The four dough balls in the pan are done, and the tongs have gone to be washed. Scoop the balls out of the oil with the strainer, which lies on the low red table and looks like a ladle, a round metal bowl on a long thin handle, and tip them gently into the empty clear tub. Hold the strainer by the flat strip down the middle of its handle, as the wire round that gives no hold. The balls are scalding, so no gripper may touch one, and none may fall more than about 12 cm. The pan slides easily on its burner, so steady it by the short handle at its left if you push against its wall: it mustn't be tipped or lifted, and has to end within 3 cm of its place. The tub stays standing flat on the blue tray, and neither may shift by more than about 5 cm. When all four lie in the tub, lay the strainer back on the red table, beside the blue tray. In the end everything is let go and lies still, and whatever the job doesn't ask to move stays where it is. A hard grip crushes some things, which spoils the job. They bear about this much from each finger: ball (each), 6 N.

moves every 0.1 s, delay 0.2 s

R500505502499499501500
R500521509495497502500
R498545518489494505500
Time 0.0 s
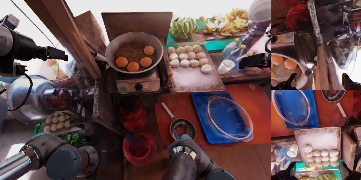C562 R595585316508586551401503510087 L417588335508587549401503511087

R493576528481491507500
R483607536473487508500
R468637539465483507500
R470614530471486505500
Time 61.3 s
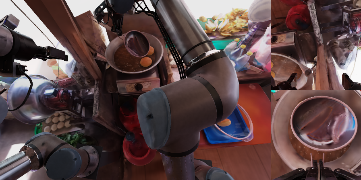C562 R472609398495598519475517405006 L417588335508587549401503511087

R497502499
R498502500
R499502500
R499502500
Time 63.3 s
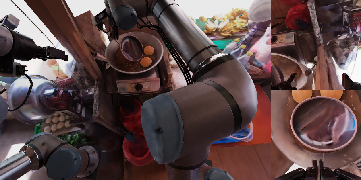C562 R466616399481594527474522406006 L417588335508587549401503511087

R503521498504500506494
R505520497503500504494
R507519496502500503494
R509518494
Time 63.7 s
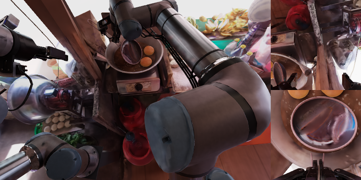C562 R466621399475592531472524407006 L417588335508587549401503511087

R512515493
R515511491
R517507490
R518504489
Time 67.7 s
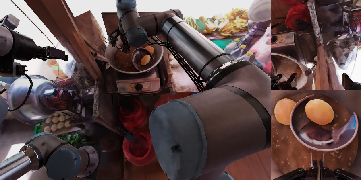C562 R481633390487597522476518405006 L417588335508587549401503511087

R505476497504499506494
R505476497503499505494
R505476498502499504494
R504476498502500503494
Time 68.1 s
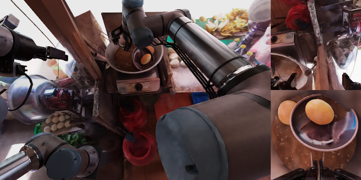C562 R482628389482595525475520405006 L417588335508587549401503511087

R504476497502500503494
R504475498
R503474498
R503475498
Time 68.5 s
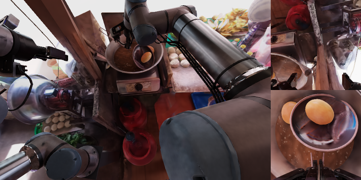C562 R483623388479594526474521406006 L417588335508587549401503511087

R503475498
R503475498
R504475498
R504474498
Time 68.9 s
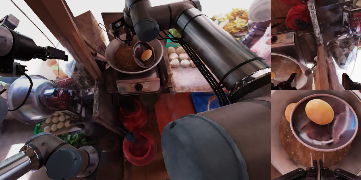C562 R484617388478594527474521406006 L417588335508587549401503511087

R504474498
R505475498
R505475497
R506474497
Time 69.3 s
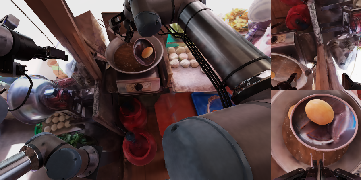C562 R484612388478594527474521406006 L417588335508587549401503511087

R506474496
R506475496
R507475496
R507475496
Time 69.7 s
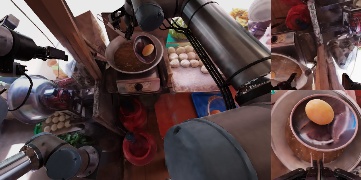C562 R486607387478594527474521406006 L417588335508587549401503511087

R507475496
R507476496
R505482497
R504487498
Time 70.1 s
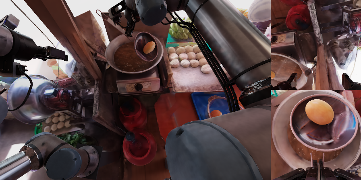C562 R487602386478594527474521406006 L417588335508587549401503511087

R503492498
R502495499
R501497499
hold
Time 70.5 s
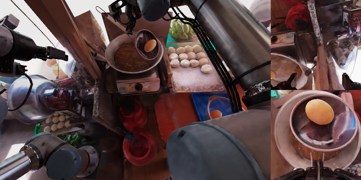C562 R488598386478594527474521406006 L417588335508587549401503511087

hold
hold
hold
hold
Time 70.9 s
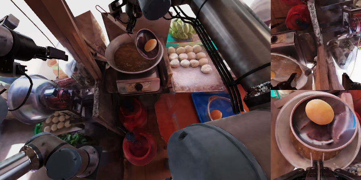C562 R488597385478594528474522406006 L417588335508587549401503511087

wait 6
R505501501
R520504503
R543510504499499498494
R571515505498498497494
R600520502497497496494
R626527497496497495494
R604522495497497496494
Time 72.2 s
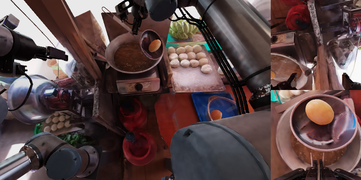C562 R497600386479594527475521405006 L417588335508587549401503511087

R618527487497497497494
R631532476496496497494
R607526478497497498494
R622531466496496498494
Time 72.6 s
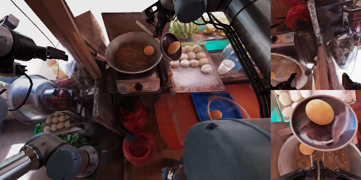C562 R525606386482596523478519404006 L417588335508587549401503511087

R631537451496496499494
R606530458497497500494
R615536443497496501494
R617540429497496502494
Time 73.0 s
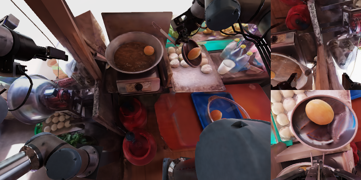C562 R554614378483597519482516403006 L417588335508587549401503511087

R592532440497497502494
R595537427498496503494
R591541417499496503494
R570533432499497503494
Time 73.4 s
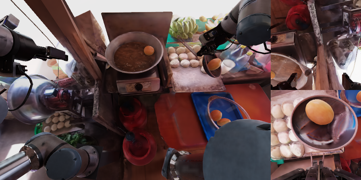C562 R581623364481597516484513402006 L417588335508587549401503511087

R568537423500497504494
R561538418501497504494
R557541412502496505494
R550542411503496505494
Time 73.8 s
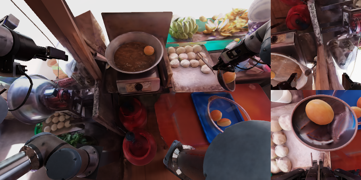C562 R602633344478596515487512402006 L417588335508587549401503511087

R540540417504497505494
R529535427504497505494
R520529441504498504494
R512521458503499503494
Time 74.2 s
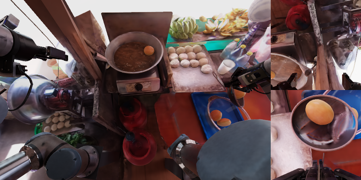C562 R614643323473595516489514402006 L417588335508587549401503511087

R507513473502499502494
R504507485
R502503492
R501501496
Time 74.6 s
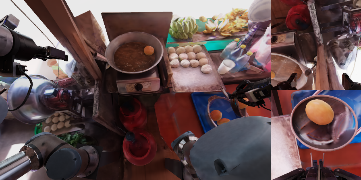C562 R617648314471594518490515402006 L417588335508587549401503511087

hold
hold
hold
hold
